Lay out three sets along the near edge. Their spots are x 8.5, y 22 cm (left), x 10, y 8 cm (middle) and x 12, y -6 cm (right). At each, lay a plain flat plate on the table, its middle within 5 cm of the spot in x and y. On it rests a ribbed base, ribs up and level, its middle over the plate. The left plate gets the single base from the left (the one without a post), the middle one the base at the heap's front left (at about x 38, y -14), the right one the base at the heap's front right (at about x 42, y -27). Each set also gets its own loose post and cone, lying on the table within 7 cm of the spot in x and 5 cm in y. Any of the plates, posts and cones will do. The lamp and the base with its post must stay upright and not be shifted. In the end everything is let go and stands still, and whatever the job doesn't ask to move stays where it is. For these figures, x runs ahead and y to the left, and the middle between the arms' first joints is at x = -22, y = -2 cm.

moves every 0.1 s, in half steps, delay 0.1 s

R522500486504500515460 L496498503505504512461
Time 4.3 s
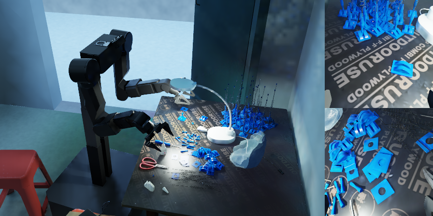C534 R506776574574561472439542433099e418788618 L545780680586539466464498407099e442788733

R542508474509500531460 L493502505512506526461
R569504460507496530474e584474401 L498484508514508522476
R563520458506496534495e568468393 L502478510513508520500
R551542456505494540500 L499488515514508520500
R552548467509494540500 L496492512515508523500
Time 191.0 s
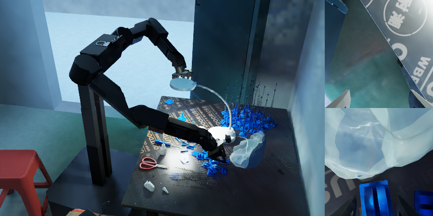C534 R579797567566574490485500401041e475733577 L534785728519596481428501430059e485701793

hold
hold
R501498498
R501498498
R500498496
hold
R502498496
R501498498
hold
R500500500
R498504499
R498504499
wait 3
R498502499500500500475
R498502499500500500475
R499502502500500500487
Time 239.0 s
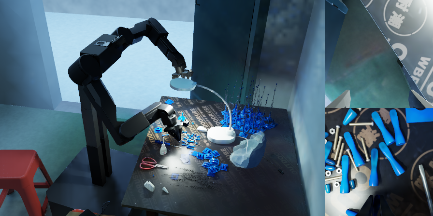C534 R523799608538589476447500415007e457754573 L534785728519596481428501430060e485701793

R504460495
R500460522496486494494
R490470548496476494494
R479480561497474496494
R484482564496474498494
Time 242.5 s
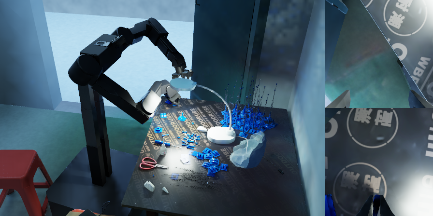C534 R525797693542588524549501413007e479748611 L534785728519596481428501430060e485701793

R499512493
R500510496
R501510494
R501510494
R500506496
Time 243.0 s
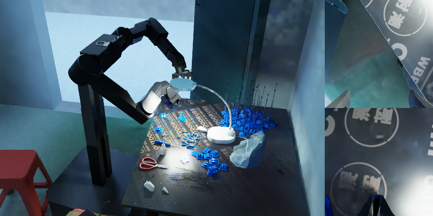C534 R525798693542588524549501413006e479749611 L534785728519596481428501430060e485701793

R498506495
R500506496
R500506496
R500506496
R500504496
R500502496
hold
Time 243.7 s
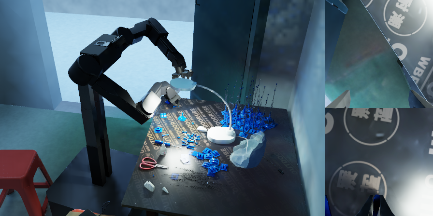C534 R525798693541588524550500413006e479749612 L534785728519596481428501430060e485701793

hold
R501500498500500500516 L500500500499500502465
R500498500500500500516 L500500500500500500465
R500498500500500500513 L502500501500498500480
R500496500
R500492500
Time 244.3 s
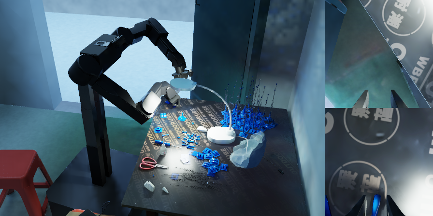C534 R525798693541588524550500413020e479749611 L534785728519596481428500430024e485701793

R502486501
R502472501
R501460503
R495456478501504498500
R490464448500508500500
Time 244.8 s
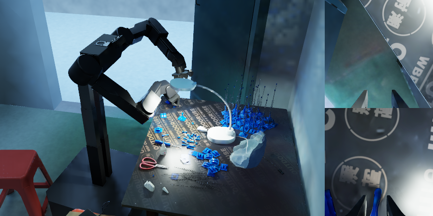C534 R523795692539589522548500412020e479748610 L534785728519596481428500430024e485701793

R483474429499508502500
R493484441498508499500
R499480448501506498500
R495480442502506501500
R499480420499510502500
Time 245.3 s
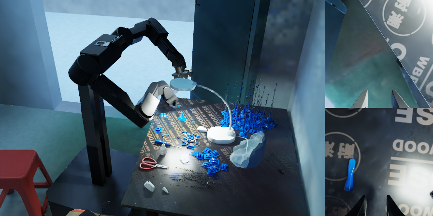C534 R519793679538591519543501410020e478747600 L534785728519596481428500430024e486702793

R508482435498510499500
R505478449501508498500 L507496472500504500500
R500480442502508501500 L511492441500508500500
R504482419501512503500 L519488411496512498500
R508484435499510502500 L513490428495510497500
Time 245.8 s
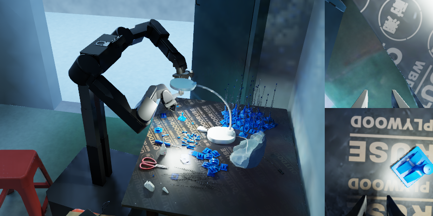C534 R518792662536592513535500406020e474745588 L535784721516597481427499432024e489705790

R507482445500508500500 L512494439497508496500
R504480442502508501500 L515496438502508496500
R507484419501512503500e482470438 L516498412496512498500
R510484434500512500500e489468450 L508500428496510500500
R511480441499508497500 L513502446499506497500
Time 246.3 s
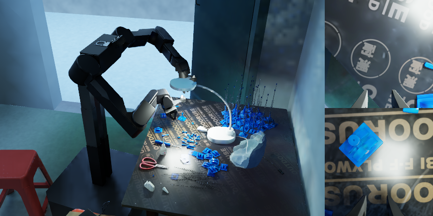C534 R519791646534593509526500403020e470742576 L538784703515596478422498438024e498714782

R501488443500506500500 L518504444502506496500
R502492419499512502500 L516506421500510500500
R507488436501510503500 L506508434497510501500e530538457
R509486444502510501500 L511508445499506497500e524534460
R511486441502510501500 L516508445501504498500
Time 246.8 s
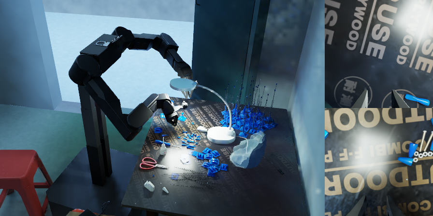C534 R518792634532595507521500402020e465739567 L541784691516596478419500441024e506721771

R511488419499514502500e473470451 L511512423499510502500
R511488432500512500500e481472462 L509504433498510499500
R517486437498508499500 L511506445501506498500
R512494435498510504500 L511512445503506499500
R519494411498516504500 L512514426501510498500
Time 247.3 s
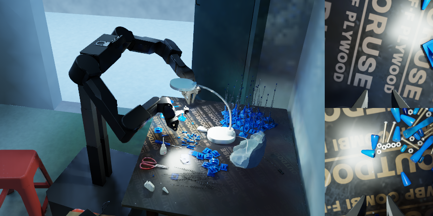C534 R519792621529596505515501401020e460735560 L544786677514596477417499445024e512726760

R520490427498514499500 L505508436500508500500
R525492430498514499500 L505510445502506501500
R526496435500512500500 L509514442503508499500
R532498413499516502500 L509514427501510498500
R525496427499514502500 L501510438501508498500
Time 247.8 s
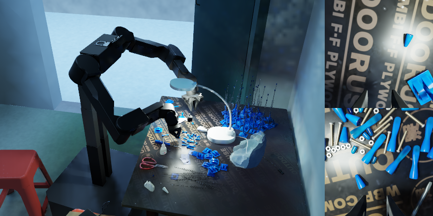C534 R522794606525597503508501400020e456733555 L545789660512596476413499451024e518729747

R522494455498510499500 L500510451501506498500
R516494486 L498514459501506498500
R513494491 L498514459503506499500
R512494495 L493510456501508498500e512498457
R511494496 L498506463501506498500
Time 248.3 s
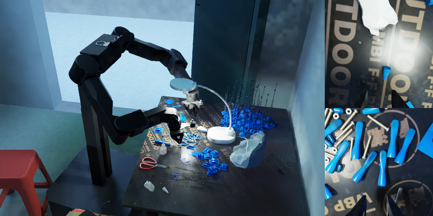C534 R524795600525597501504500400020e454732554 L544791649512596475411499455024e520732737

R510496498 L500506478
R508496497 L499506479
R508494497 L495506484
R508496497 L497508492
R510498498 L499514497
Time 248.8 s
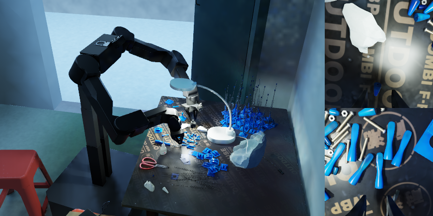C534 R524796599525597500504499400020e454732554 L544792645511596475410499456024e522732732

R510498498 L496516498
R510496498 L495518497
R508494502 L494516495
R508492502 L491516496
R509492504 L488514496
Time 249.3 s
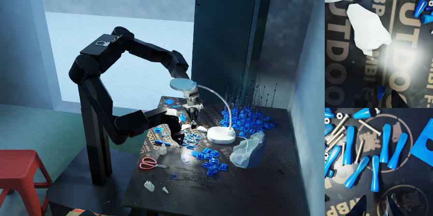C534 R525796599525597500503499400020e454732554 L546793645512596475411500455024e522732732

R509492504 L488512496
R507492504 L490512497
R505494504 L490512497
R502498505 L490510497
R503498504 L492508498
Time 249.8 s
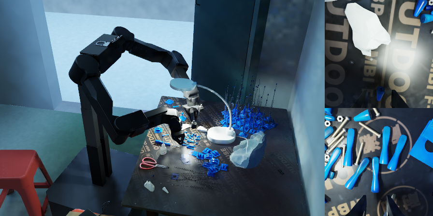C534 R525796599525597500503500400020e455732554 L545794645512596476411500455024e522732732

L496504498
hold
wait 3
R501502498 L500502504
R503504499 L503504508
R505508498 L503506508
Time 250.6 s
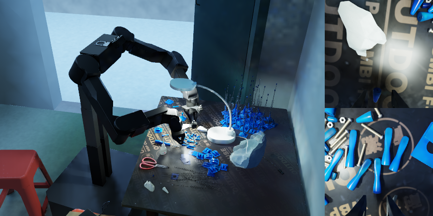C534 R526796599526597500503500400020e455732554 L544795645511596475410499456024e521733731

R506510501 L505508509
R506512501 L505510509
R506512501 L505510509
R504512502 L505512509
R499514502 L504512506
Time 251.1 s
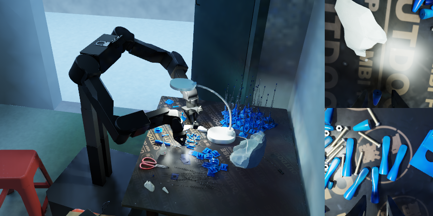C534 R528797598527596500503499400020e456733555 L545797645511596475410500456024e521733731

R497514501 L504512506
R496514503 L503510504
R498512504 L501506503
R497512505 L500504500
R496510503
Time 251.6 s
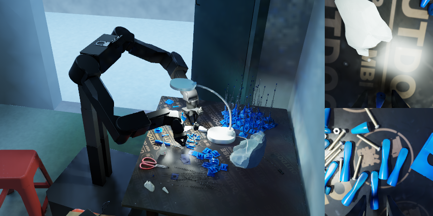C534 R529799599527596500503499400020e456733555 L545799646512596476410500456024e521734731

R495508502
R495506502
R495506502
R495506502
R495506502
R497504501
hold
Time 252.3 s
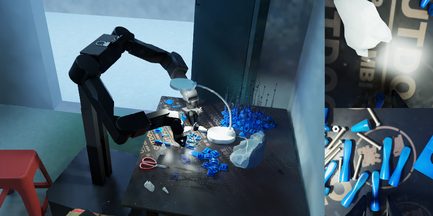C534 R528799599526597500503500400020e456734556 L545799646512596476410500456024e521734731

hold
hold
R498500499500500500479 L500500500500502500476
R500500500500500500479 L500500500500502500476
R500500500500500500492 L502500501500500500490
R500500500500500500493 L502500501500500500492
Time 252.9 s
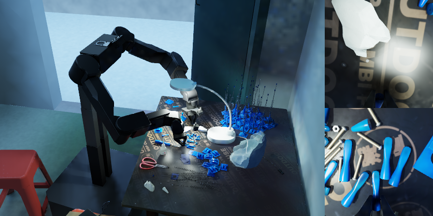C534 R528799599526597500503500400008e456734556 L545799646511596476410500457008e521734731

R500500500500500500493 L502500501500500500493
L502500501500500500492
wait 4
L501498503
L501496503
L501492503
L499490502
L498484499
L499478497
L502466496
L504456497
L492458525
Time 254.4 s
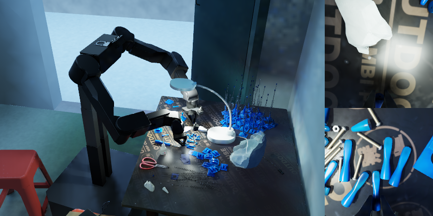C534 R528799599526597500503500400008e456734556 L545797646511597478410500457008e521733734

L486464556496502498493
L483470576498504499493
L486478547
L469484536
L454488540495506502493
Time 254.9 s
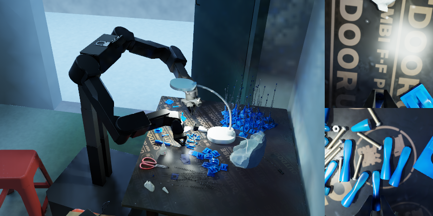C534 R528799599526597500503500400008e456734556 L543792658512597477409502458008e519729746

L448488561497506501493
L470490552
L464488538497504501493
L451490536496506500493
L442492559498506499493
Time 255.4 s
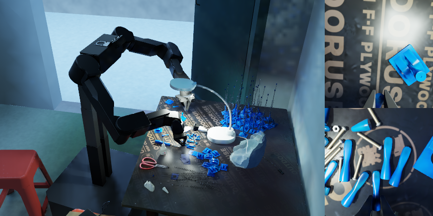C534 R528799599526597500503500400008e456734556 L533791670510596476408500461008e514727756

L464494547
L460494536
L447494534496506500493
L431498553499508502493
L457500546
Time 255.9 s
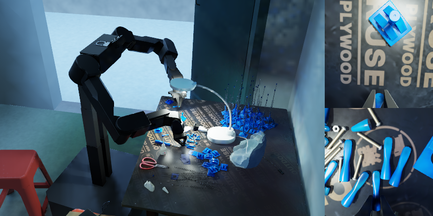C534 R528799599526597500503500400008e456734556 L523791682511596476407501463008e508725767

L450502524
L445504517497506501493
L434508525498508504493
L452506530
L463502520
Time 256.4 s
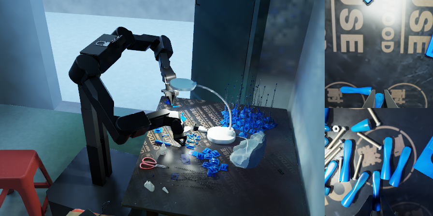C534 R528799599526597500503500400008e456734556 L514793688510596475407501464008e503724774

L474508507e486510511
L487512505e488514505
L493512501
L502506496
L502504496
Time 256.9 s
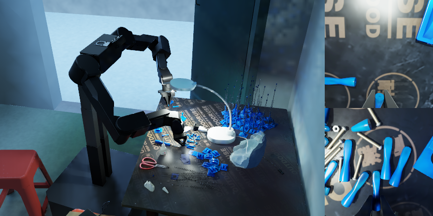C534 R528799599526597500503500400008e456734556 L510796690509596475406500465008e501726775

L499508497
L498510495
L495508496
L497504496
L495504496
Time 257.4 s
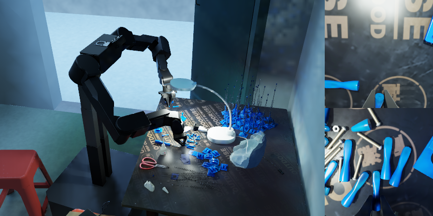C534 R528799599526597500503500400008e456734556 L511798690510596475406500465008e501727775

L495502496
L494500495
L494500495
L494500495
L494500495
L495498496
L497498496
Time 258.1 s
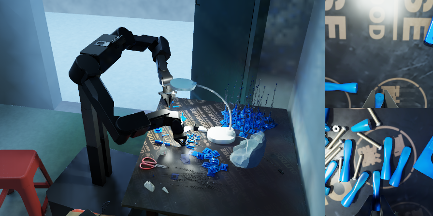C534 R528799599526597500503500400008e456734556 L511799689510596475406500465008e501727775

L497498496
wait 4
R500498500 L500498500500502500514
R500496500 L500498500500502500513
R500492500 L502498501500500500511
R500488500 L502496501
R500482500 L502492501
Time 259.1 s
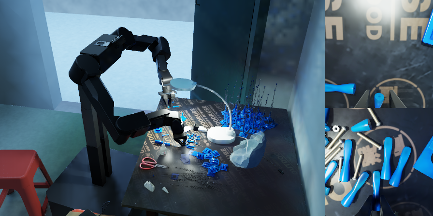C534 R528799599526597500503500400008e456734556 L510799689509596475406500466020e501727775

R501476498 L502488501
R500468500 L504474502
R504460502 L504458500
R492458525500490496493 L521452521
R476466544500484496493 L535456551
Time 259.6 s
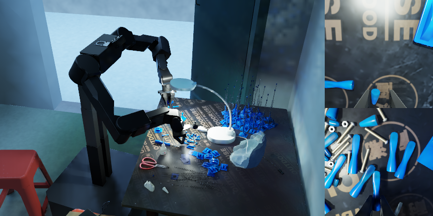C534 R527795602524597502504501400008e456733555 L510794689507596474405498468020e500724776

R464472556500478496493 L551462574503494495500
R472482535497484496493 L541472549503494495500
R475486537499484497493 L540478546
R476488548498482499493 L541480553
R474488563498478499493 L559474576502494496500
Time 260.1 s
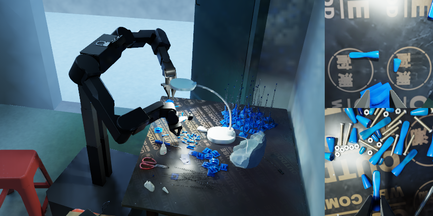C534 R520792612525597505517501401008e458732556 L515788700507596473405498470020e496714784

R484488550499484497493 L550480562504492495500
R489486559500482496493 L546484556503494495500
R486486564499480497493 L541482553
R482488578499476497493 L556480577504492497500
R491486560500482496493e533484523 L549482564504490497500
